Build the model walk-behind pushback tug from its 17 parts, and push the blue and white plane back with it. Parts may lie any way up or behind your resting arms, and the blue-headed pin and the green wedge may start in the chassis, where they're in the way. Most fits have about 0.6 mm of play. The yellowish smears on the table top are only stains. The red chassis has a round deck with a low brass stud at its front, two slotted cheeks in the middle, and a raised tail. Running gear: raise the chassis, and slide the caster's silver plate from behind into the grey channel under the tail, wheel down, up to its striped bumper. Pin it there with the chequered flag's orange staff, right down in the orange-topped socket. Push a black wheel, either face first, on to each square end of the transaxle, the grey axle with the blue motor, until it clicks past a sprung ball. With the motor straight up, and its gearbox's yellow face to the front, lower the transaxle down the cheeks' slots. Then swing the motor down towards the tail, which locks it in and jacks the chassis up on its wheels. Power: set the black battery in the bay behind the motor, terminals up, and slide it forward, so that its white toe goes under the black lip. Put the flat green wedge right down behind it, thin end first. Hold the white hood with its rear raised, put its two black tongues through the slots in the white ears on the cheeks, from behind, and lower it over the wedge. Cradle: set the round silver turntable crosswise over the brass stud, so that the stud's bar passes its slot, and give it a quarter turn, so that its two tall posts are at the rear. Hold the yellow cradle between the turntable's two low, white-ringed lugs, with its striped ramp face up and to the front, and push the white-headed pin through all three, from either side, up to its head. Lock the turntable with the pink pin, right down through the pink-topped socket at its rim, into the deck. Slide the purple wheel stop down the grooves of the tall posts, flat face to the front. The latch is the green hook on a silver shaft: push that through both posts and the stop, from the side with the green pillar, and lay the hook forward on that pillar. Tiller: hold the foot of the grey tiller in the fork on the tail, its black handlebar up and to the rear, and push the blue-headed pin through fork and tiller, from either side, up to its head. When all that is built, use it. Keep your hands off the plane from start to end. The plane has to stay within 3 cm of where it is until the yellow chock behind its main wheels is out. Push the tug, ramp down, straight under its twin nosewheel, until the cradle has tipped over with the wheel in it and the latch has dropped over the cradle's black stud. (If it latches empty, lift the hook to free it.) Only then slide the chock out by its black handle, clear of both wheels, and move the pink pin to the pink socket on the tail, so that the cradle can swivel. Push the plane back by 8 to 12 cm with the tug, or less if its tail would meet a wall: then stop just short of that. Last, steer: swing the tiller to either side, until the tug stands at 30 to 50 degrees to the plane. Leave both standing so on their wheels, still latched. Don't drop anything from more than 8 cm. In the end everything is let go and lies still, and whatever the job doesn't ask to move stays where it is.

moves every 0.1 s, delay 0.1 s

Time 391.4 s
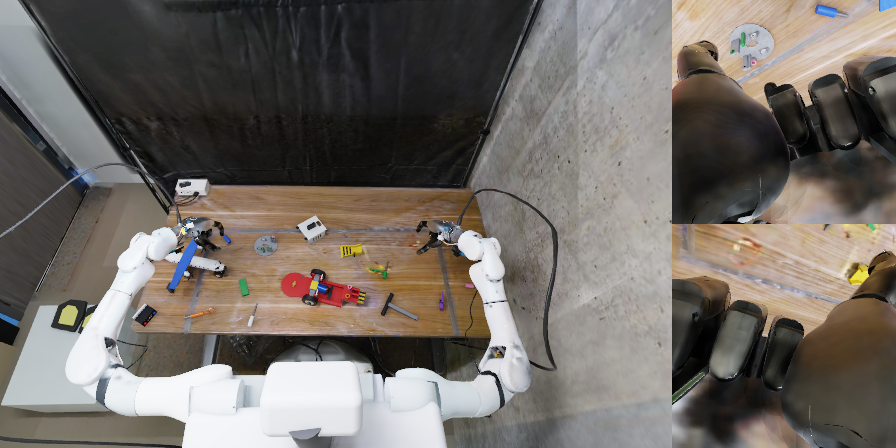C556 R583782416466594496487491401086e615747296 L398781413529595494492509599054e364724292

L491501502500496498500
L491501502500495498500
L491500502500495497500
L494501501e501508498
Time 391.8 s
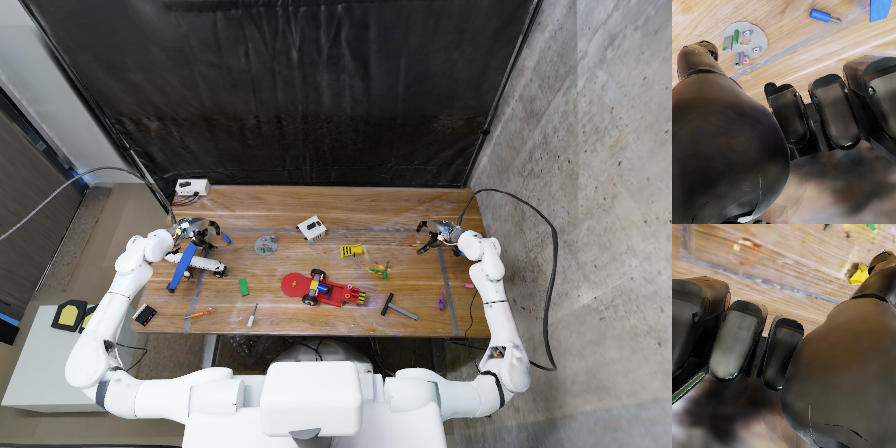C556 R583782416466594496487491401086e615747296 L395781414533594496486510599054e364725291

L496501500e501507499
hold
hold
hold
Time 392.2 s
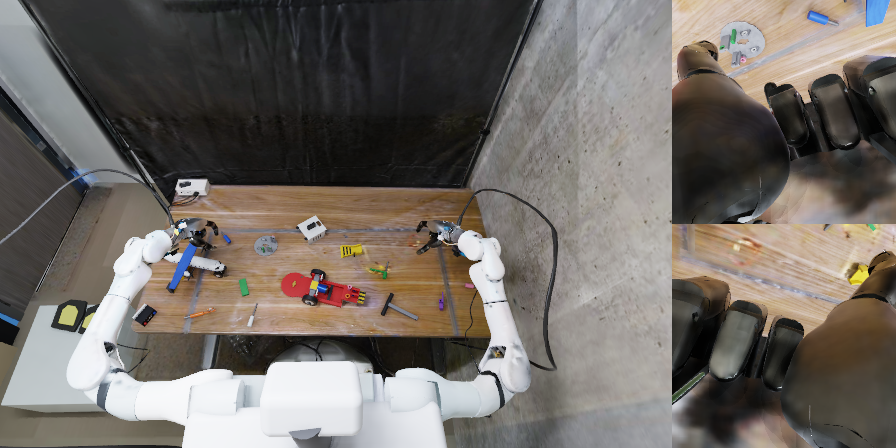C556 R583782416466594496487491401086e615747296 L394782414534594496484510598054e365726290

hold
L489494492501501505526
L478489483502503509526
L473487479502504511514
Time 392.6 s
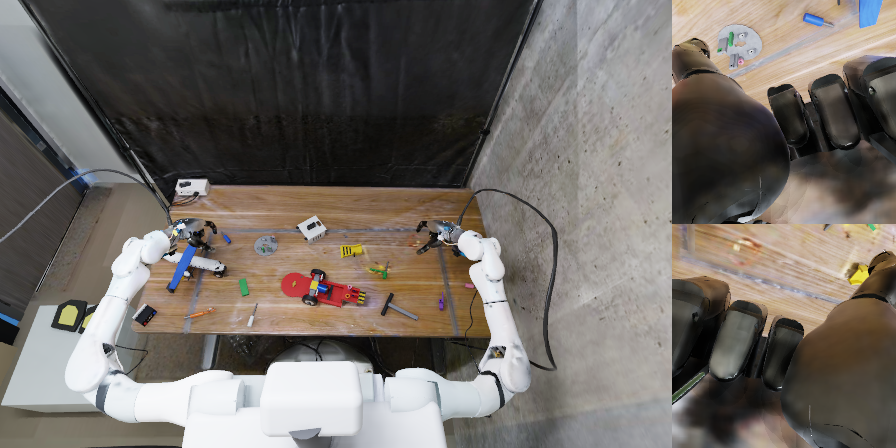C556 R583782416466594496487491401086e615747296 L391780412530595497485508599072e365726288

L472492476502503512500e500523477
L473494475503503513500e501536477
L481492479504503508500
L481491481504504510500
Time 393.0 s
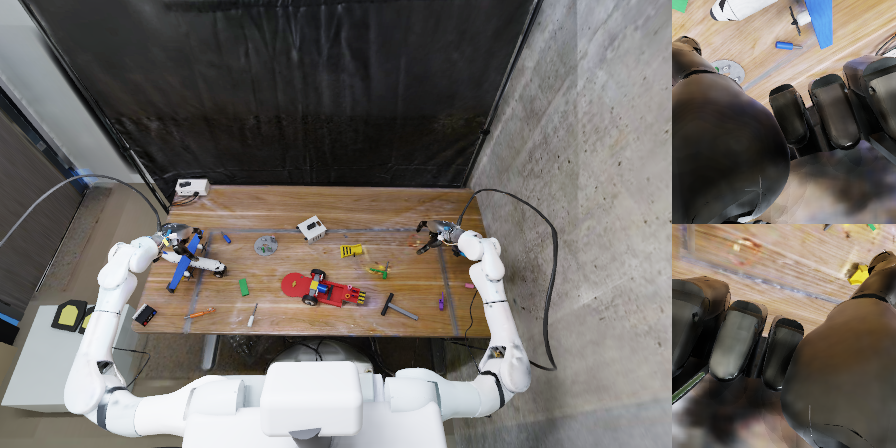C556 R583782416466594496487491401086e615747296 L379777402512599498489503599079e365732280

L476496478504505514500
L484498483503504510500e504521487
L484500482503503510500e505522486
L479500480504505514500
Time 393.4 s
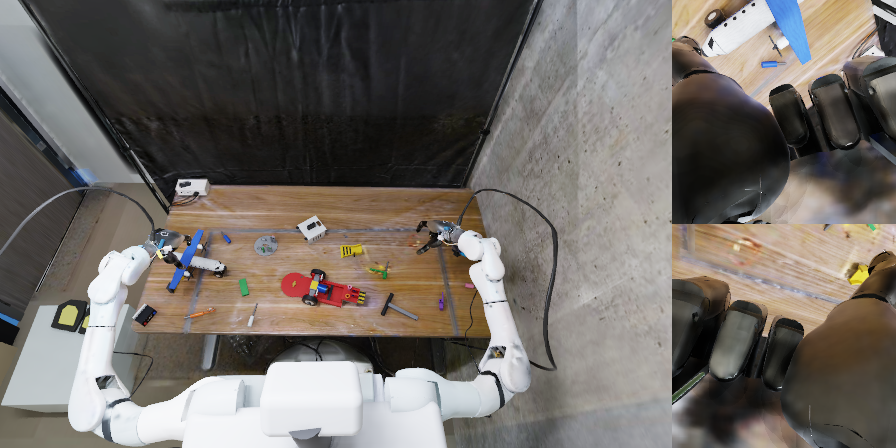C556 R583782416466594496487491401086e615747296 L371777395495600501494498600079e366739273

L486499486503504509500
L486503484503503510500
L480506480504504515500
L479509475504506516500
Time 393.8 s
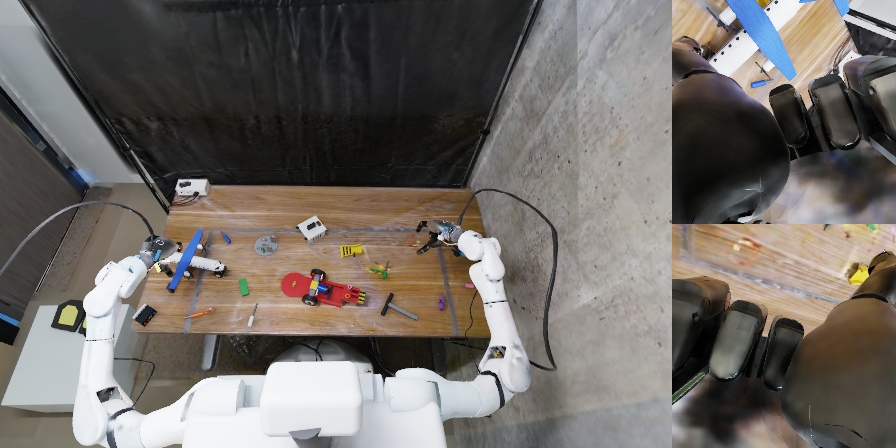C556 R583782416466594496487491401086e615747296 L363777388478597506499493600079e368745267

L479510476504506517500
L480512476504505517500
L482514477503505516500
L483516477503506516500
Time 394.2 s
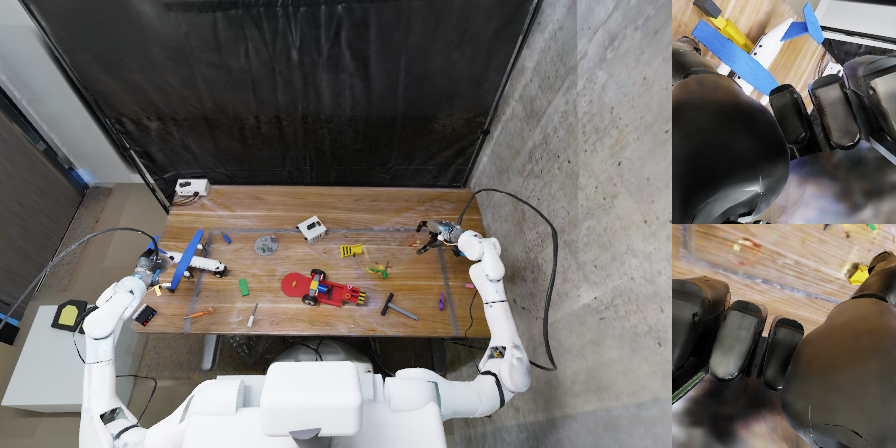C556 R583782416466594496487491401086e615747296 L353782379455588513509489599079e372752256

L483517477504506517500
L485519477504506517500
L487521478503506516500
L489523479503506516500
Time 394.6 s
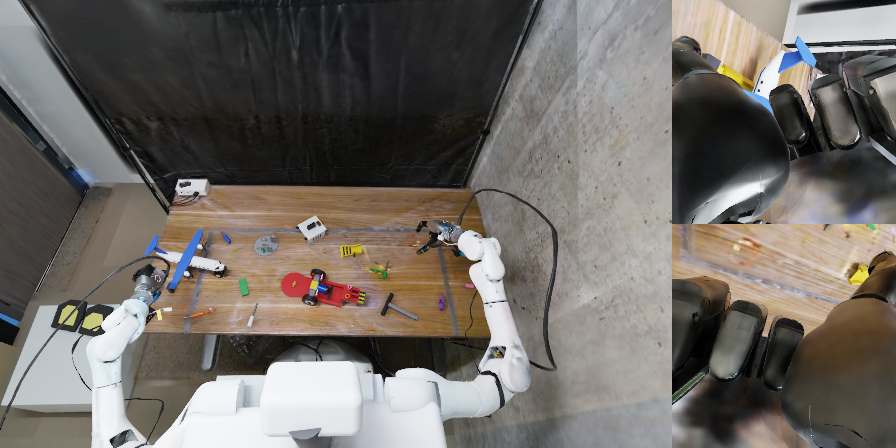C556 R583782416466594496487491401086e615747296 L345788370435573522519488597079e380759245

L490525479503505515500
L493529479503506515500
L493532480503506515500
L495536480502506515500
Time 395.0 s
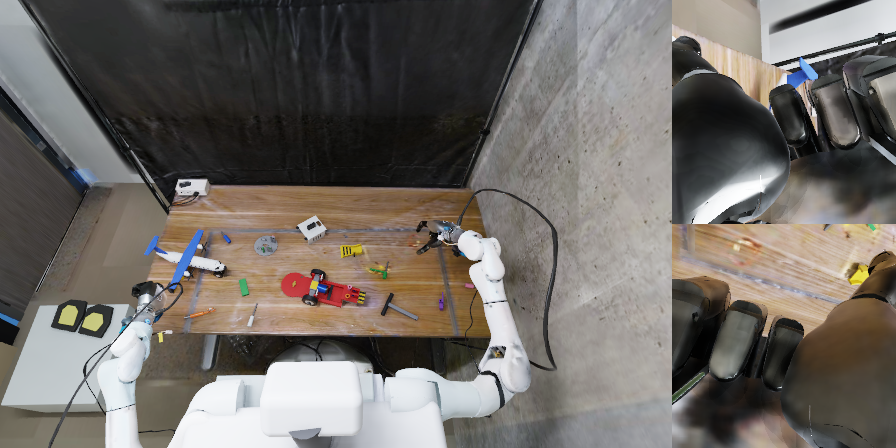C556 R583782416466594496487491401086e615747296 L338796363420552530529489595079e389761232

L496538480502506515500
L497542481502505515500
L497544482502505514500
L501532489501503507500
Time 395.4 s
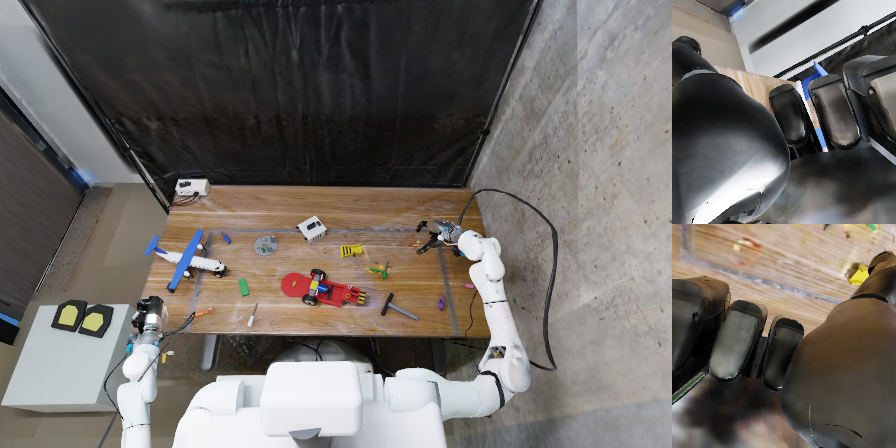C556 R583782416466594496487491401086e615747296 L334807357412529538538493592079e397761224

L502532491501503507500
L501529494502504510500
L502536492501503508500
L502522496501501504500
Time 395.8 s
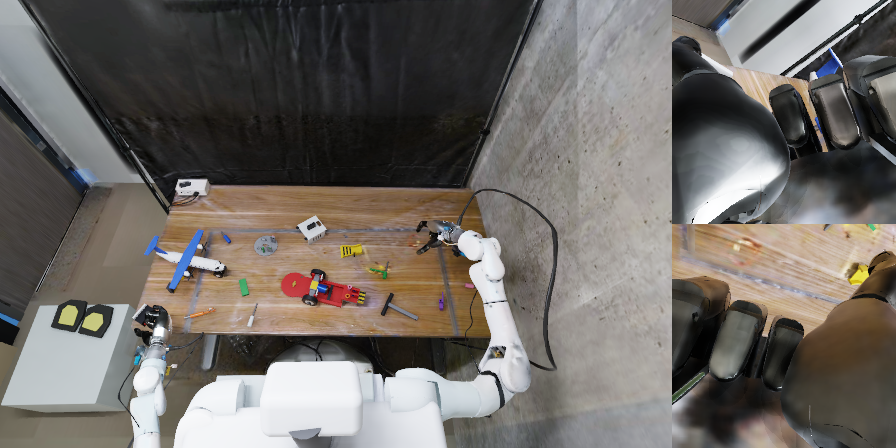C556 R583782416466594496487491401086e615747296 L333819353411516543543497590079e400764224

L503517499501501503500
L503514500501502504500
L503517499501501504500
L502514500501501503500
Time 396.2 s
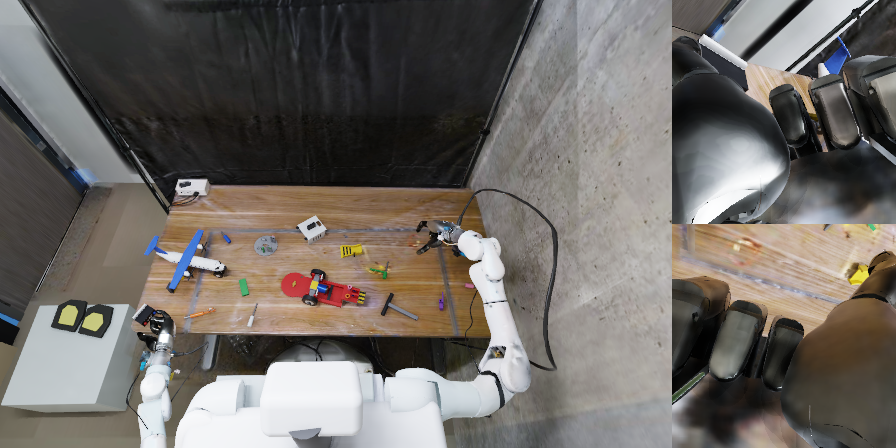C556 R583782416466594496487491401086e615747296 L334825352411510545545499589079e402767226

L502512501501501502500e495501506
L502509501e492498505
L503509501500502502500
L503510499500502503500
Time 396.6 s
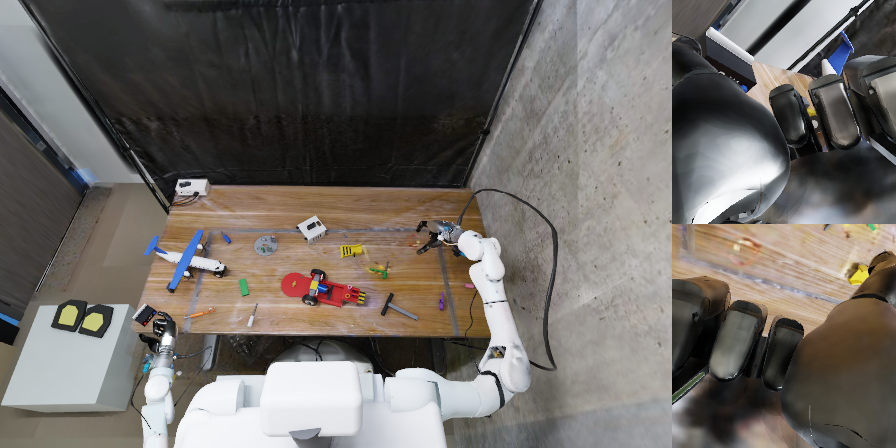C556 R583782416466594496487491401086e615747296 L334829352411506546546499589079e401768228

L502510500
L502506501e491497504
L501502501e491495502
L503501502
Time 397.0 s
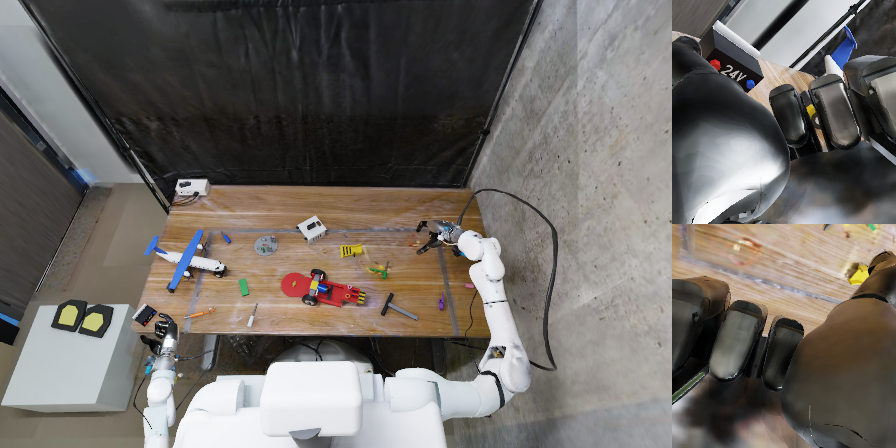C556 R583782416466594496487491401086e615747296 L334831351411504546546500589079e400768229

L503502500
L502501501
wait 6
L495507510
L490513517
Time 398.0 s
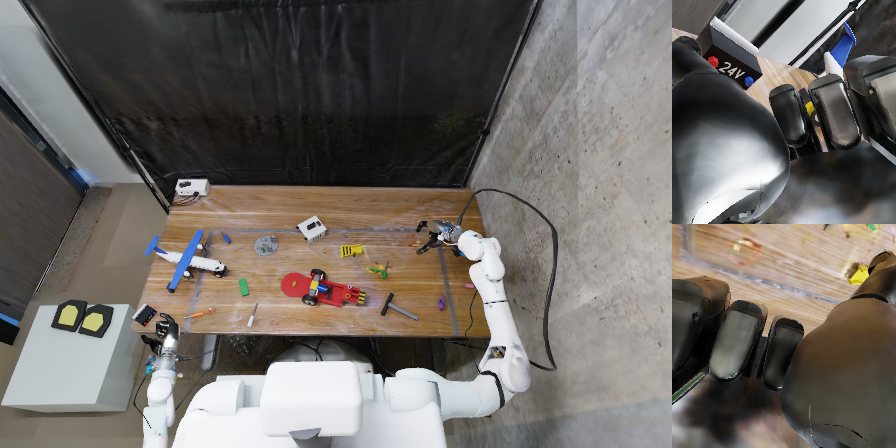C556 R583782416466594496487491401086e615747296 L334832352412505547547500588079e398768230

L492510516
L492506515e489503517
L491506513e487500517
L491505512
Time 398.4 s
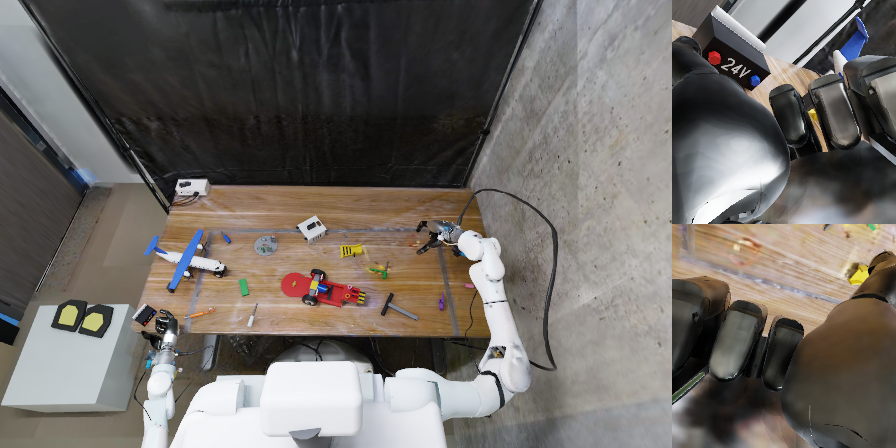C556 R583782416466594496487491401086e615747296 L331836357412505547547500589079e396770236

L492504509
L492501507
L492500506
L495499503
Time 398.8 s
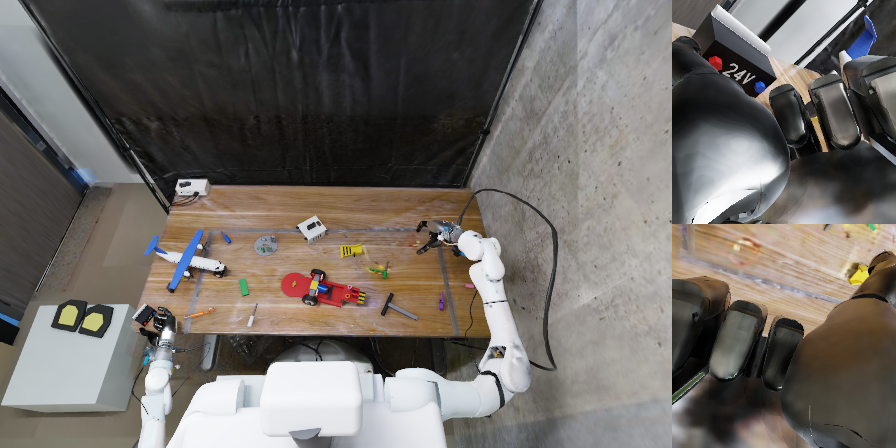C556 R583782416466594496487491401086e615747296 L327838360412505547547501588079e393771241

L495499503e494497505
L494500504e493497506
L493500504
L495500503
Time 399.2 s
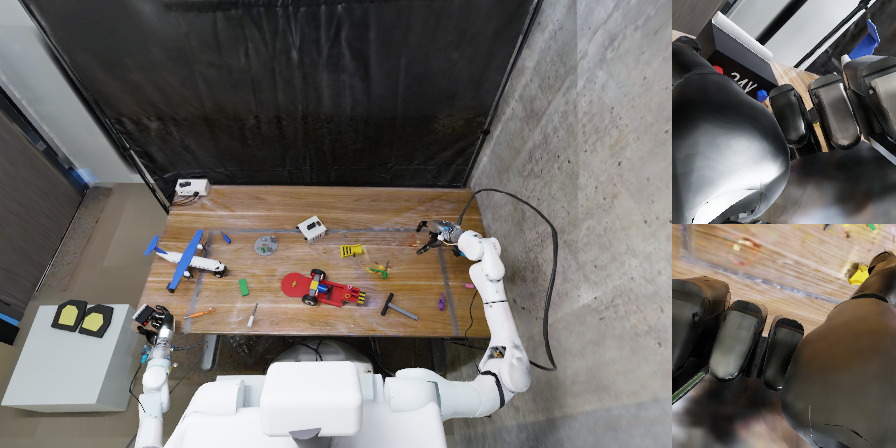C556 R583782416466594496487491401086e615747296 L325838361412505547547500588079e392771243

L497499502
L499499501
hold
hold
L499500501500500500460
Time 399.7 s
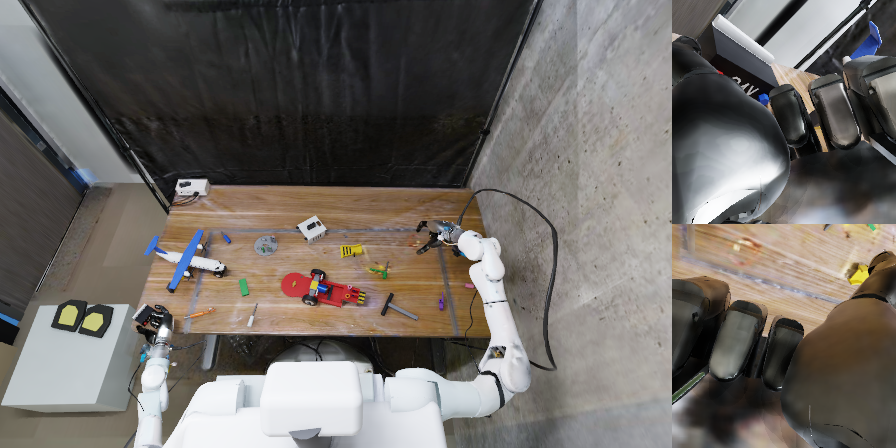C556 R583782416466594496487491401086e615747296 L324838362412504547547500588079e391771244

L499500501500500500460
L500500500500500500460
L500500500500500500460
L500500500500500500460
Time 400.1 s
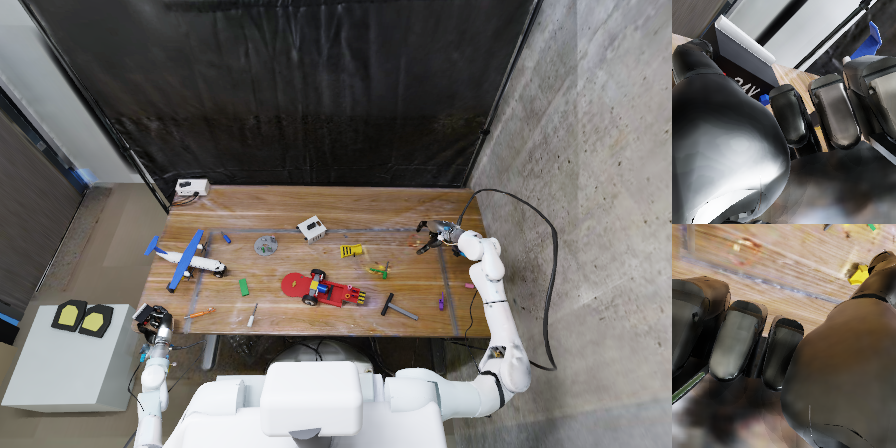C556 R583782416466594496487491401086e615747296 L324838362412504547547500588064e391771244

hold
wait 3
R489506493501501501460 L500490500
R477512485502502502460 L500480500
R470519478501501503473 L499472500
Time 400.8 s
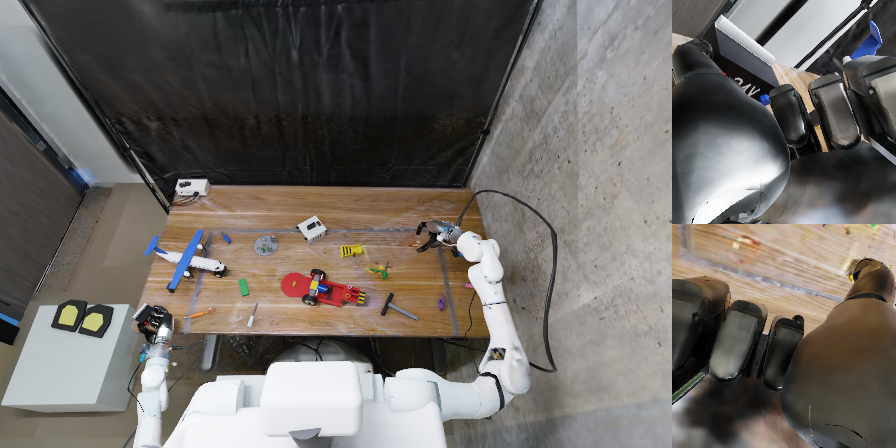C556 R581782416465594498485492401054e615748294 L325836362412506547547501588064e391769242

R469522476501501503492 L501465498500500499490
R470520477501501503500 L503463495499500497490
R470519477501501503500 L505460495499500497490
R471519478501501503500 L507460493498500496490
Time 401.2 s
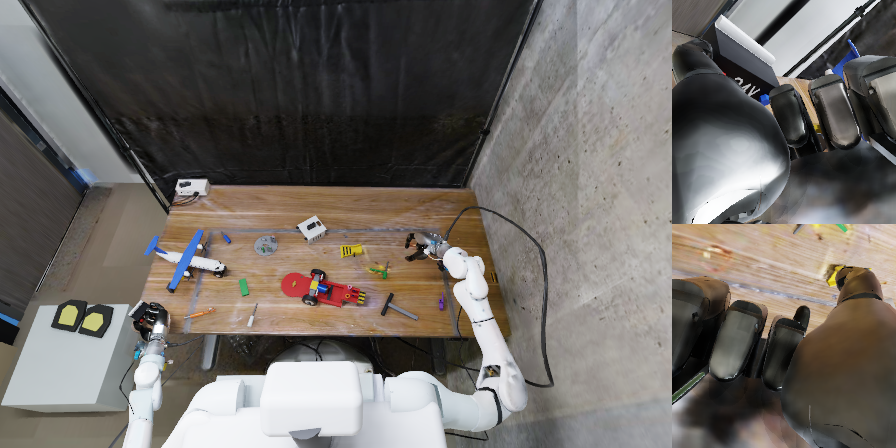C556 R570788408462592501483494402036e613755285 L326825361412510546546500589064e388761235

R470519477501501503500 L510460492498500494490e489464477
R469519477501502503500 L511458492497500494490e490463478
R469518477501502503500 L516461494496500494490
R468518477501501503500 L521463495497499494490
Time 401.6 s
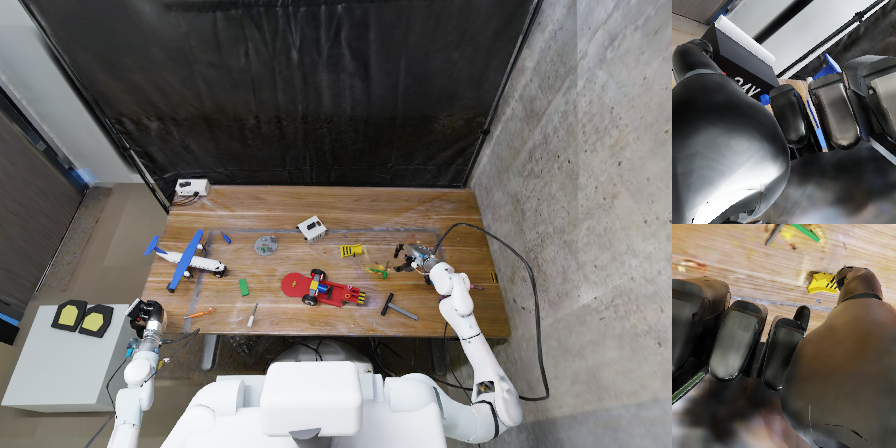C556 R559794400458591505480497402036e610761276 L330812358413521544545499589064e385749226

R469519477501501503500e486517477 L524464496497499493490
R469519477501501503500e485517477 L526468496497500492490
R468518477501501504500 L528470498497500492490
R468518477501501503500 L529472499497499492490
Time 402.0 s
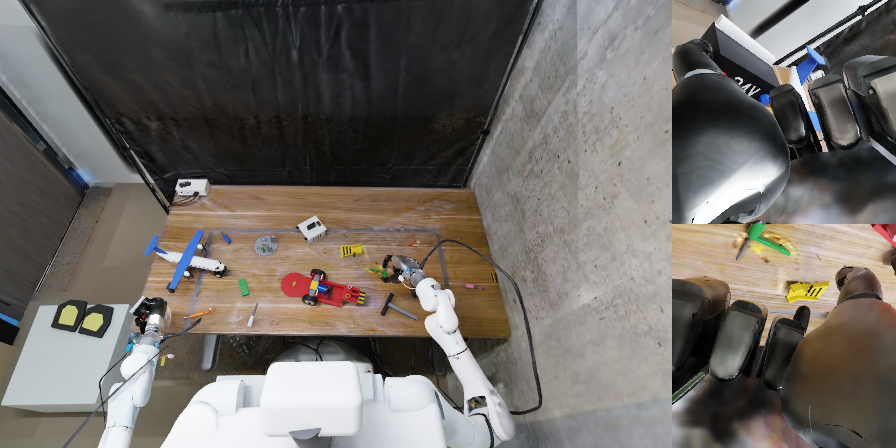C556 R548800392455589509478499402036e606767268 L340801356416534541543498590064e384740221

R480513485 L517480501499500497490
R480512485500500502500 L518481501499500497490
R479512486502502502500 L524484499497498493490
R472517480501501503500 L533478502497499492490
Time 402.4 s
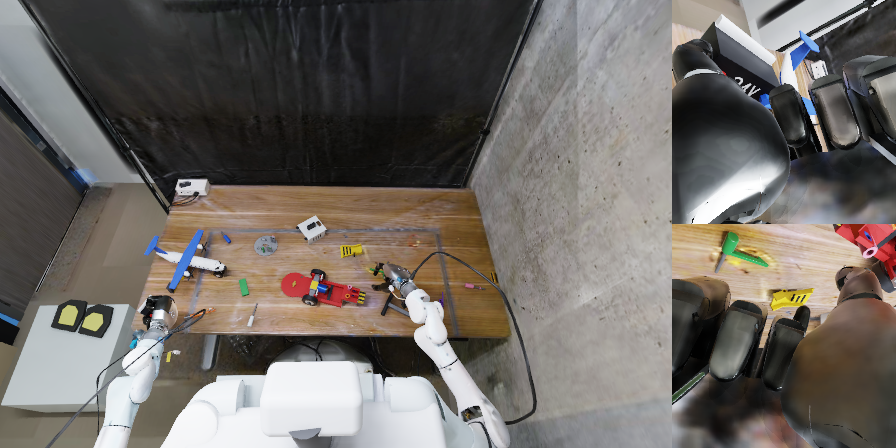C556 R540805387454588512476500403036e603769263 L350795355419544538541497591064e384737219

R481512485 L519482503499500497490
R487514493 L520485504499500497490
R489517500 L527488502497499493490
R486522500 L536483506498500492490
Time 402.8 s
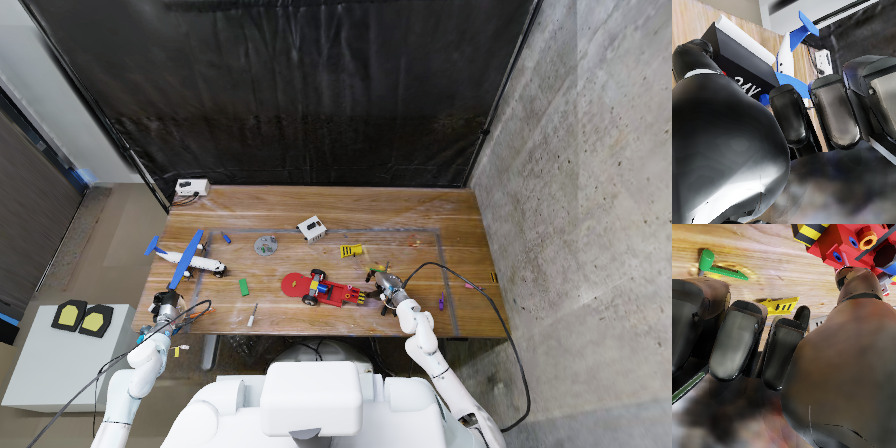C556 R534810383452587512476500403036e600771259 L360791355423554535539497592064e383735220

R491513500 L519485506500500497490
R496504500 L520488505499500497490
L527491504497499494490
L537487507498500492490
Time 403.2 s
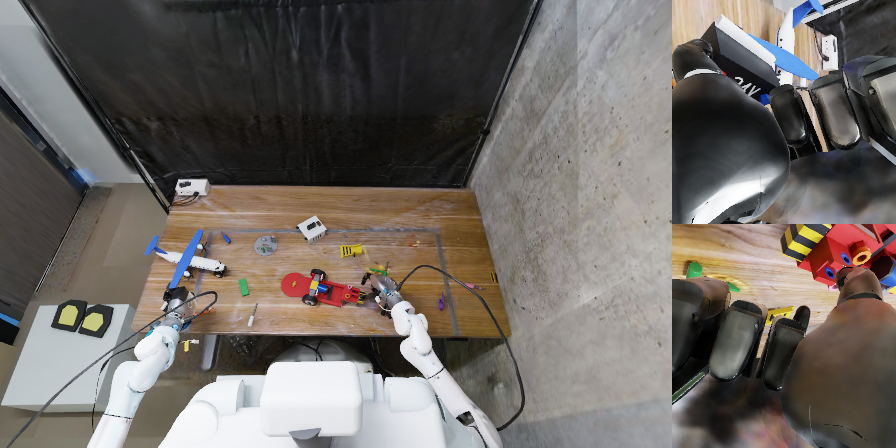C556 R531814382452587512476500403036e599773260 L371788356428563531538497593064e380735223

L521489506500500496490
L520491506500500497490
L527493506498499494490
L538492508498500492490
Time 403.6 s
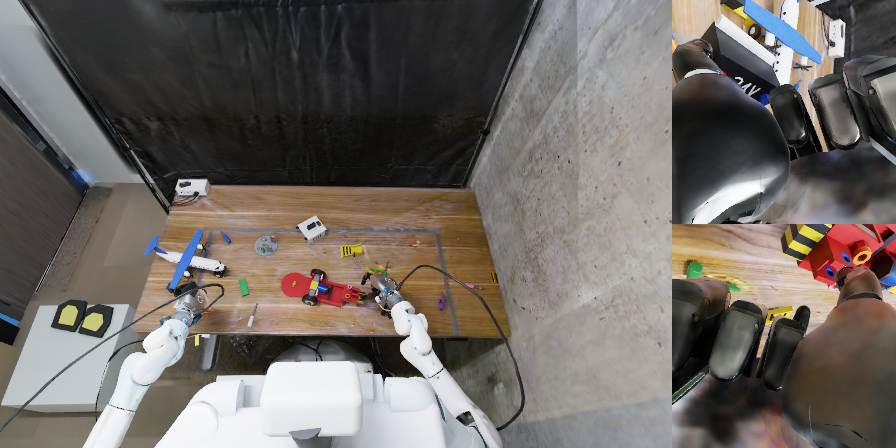C556 R531814383452587512476500403036e599773260 L382786358434570528536497593064e377734228

L522493506500500496490
L522495506499500496490
L529498505498499494490
L539496508498500493490e491507525
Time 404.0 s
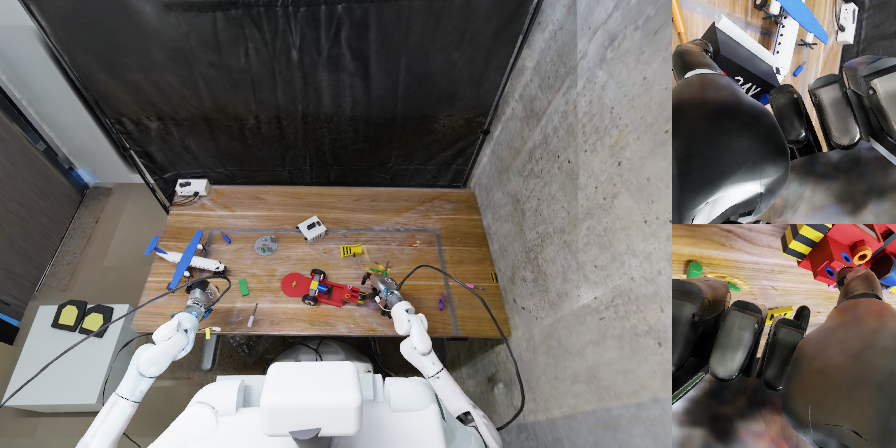C556 R531814383452587512476500403036e599773260 L393785359440576525535496594064e373734234

L524497505499500495490e495507516
L524497507500500495490
L529499507499499494490
L539500508498500493490
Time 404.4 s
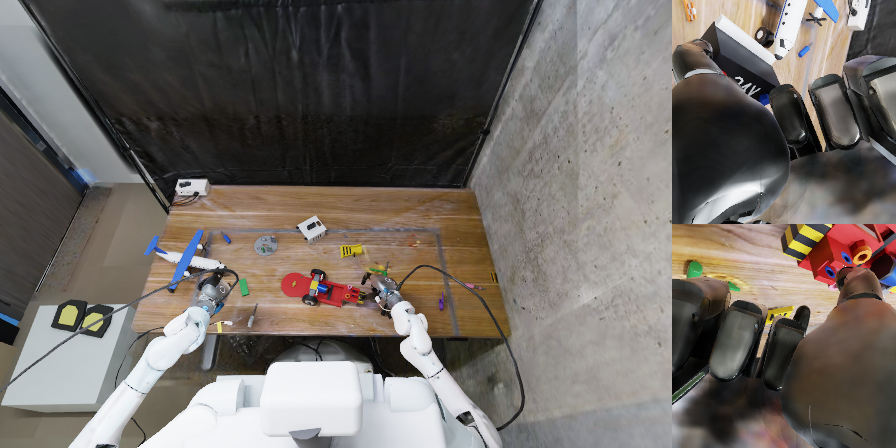C556 R531814383452587512476500403036e599773260 L404785361447582522533496594064e370736241

L524499506499501496490
L524500506499501496490
L530502506498499494490
L538503507497499493490
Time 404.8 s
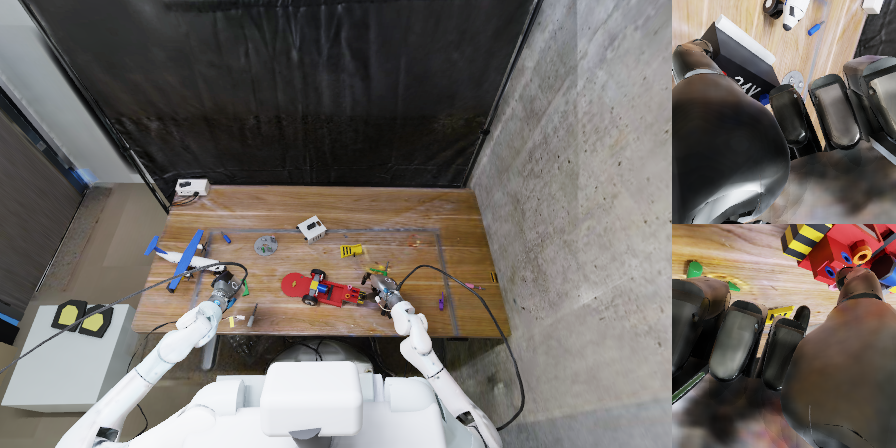C556 R531814383452587512476500403036e599773260 L415786364453586519532496595064e367735251

L524501505499500496490
L523501506499501496490e498502522
L529503507498500494490e498499530
L536504510499500493490
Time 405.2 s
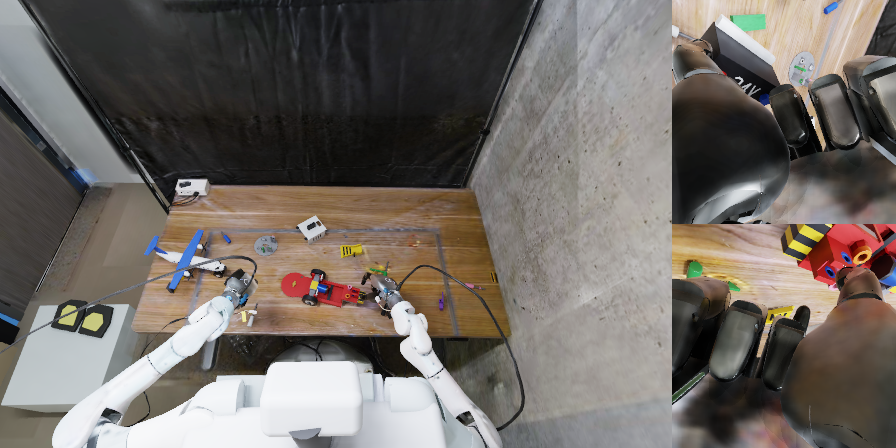C556 R531814383452587512476500403036e599773260 L426788365461591516531497595064e365733261

L522501507500500497490
L523503505499500497490
L530505507498499495490e501482540
L536506509499500494490e502495547
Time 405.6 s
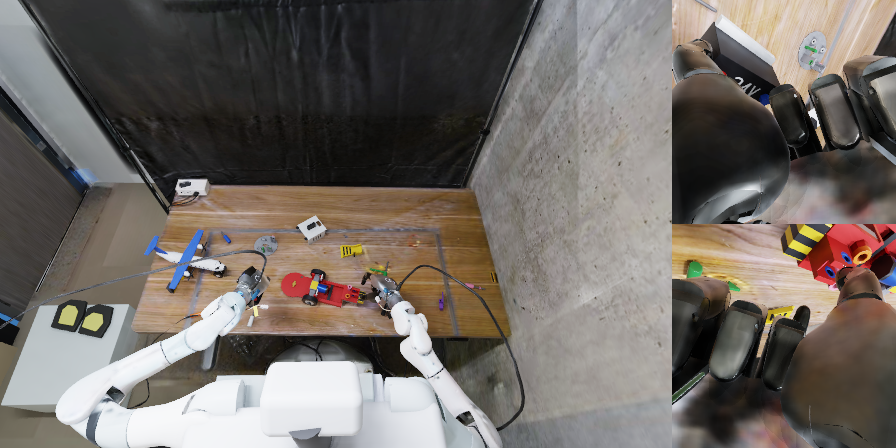C556 R531814383452587512476500403036e599773260 L437790368467594512530498596064e364729274

L521501508500500497490
L526501511500500495490e507543526
L535503513499500494490e517571526
L547505513499500491490e526579529
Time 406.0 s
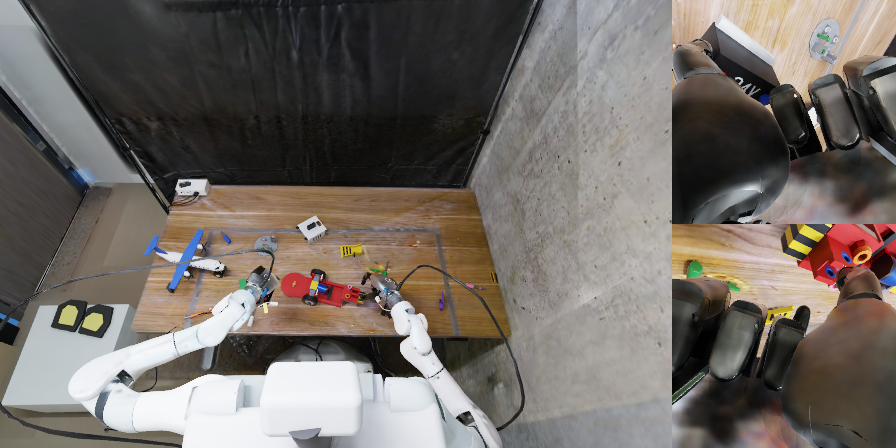C556 R531814383452587512476500403036e599773260 L444793370471595510528499596064e366734284

L538502509500501493490
L532503507499501494490
L531507508498500494490
L538510509498500493490
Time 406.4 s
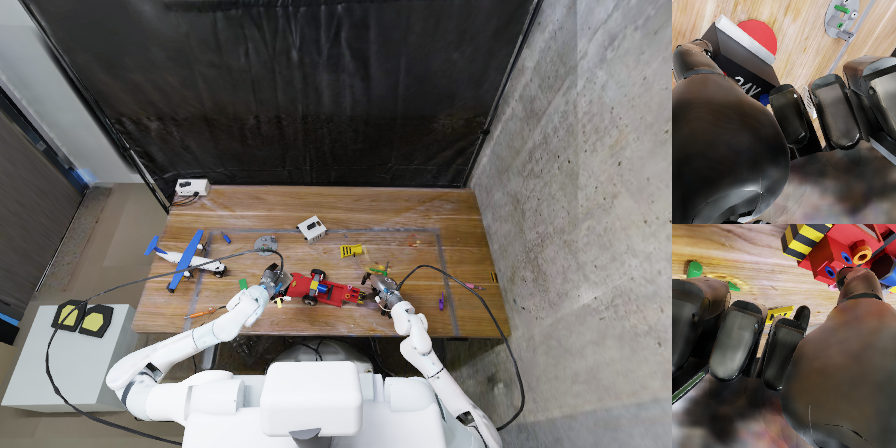C556 R531814383452587512476500403036e599773260 L457796373479597508528498596064e373754292

L524506506499500496490
L525507505499500496490e514512514
L529509509499500495490e518514517
L536512509498500494490
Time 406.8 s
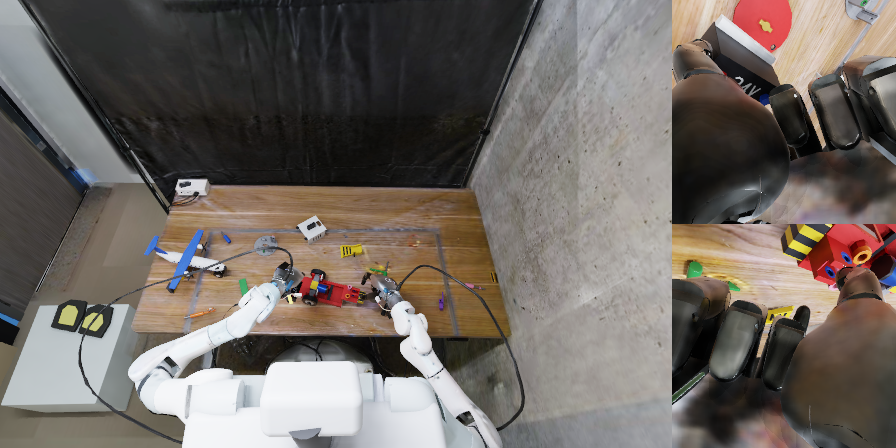C556 R531814383452587512476500403036e599773260 L468800376485599506527499596064e381764298

L535513510498500494490
L535515510498500494490
L531513509499499495490
L531514509499499495490
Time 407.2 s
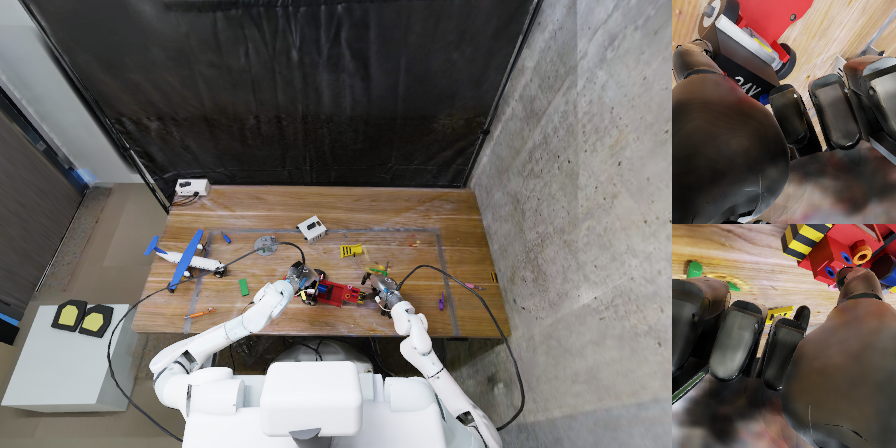C556 R531814383452587512476500403036e599773260 L480806380492600503526499596064e390771303

L533516510499500495490e521509514
L528515509499500496490e517505513
L527514509499500497490
L530515510499500496490
